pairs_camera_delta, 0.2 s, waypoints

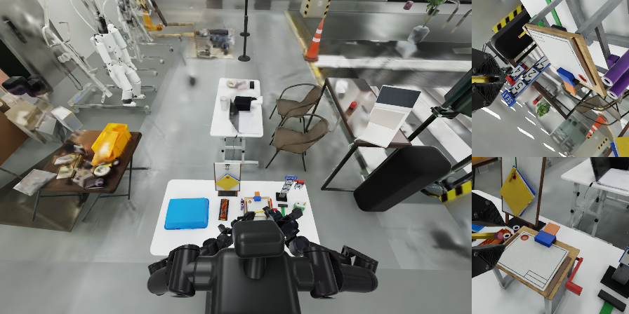R 184 332 1154, -31 -7 95, 38 90 19, 24. L 106 359 1183, 69 -42 59, -38 -90 -20, 8. Camera 1420, 2 -62 -79

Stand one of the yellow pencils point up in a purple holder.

R: position x=+24 y=+3 z=-15 rotation rx=+1.0 ry=+1.6 rz=-2.5 grip=+1 | L: position x=+0 y=+0 z=+0 rotation rx=+0.1 ry=+0.0 rz=+0.0 grip=-8
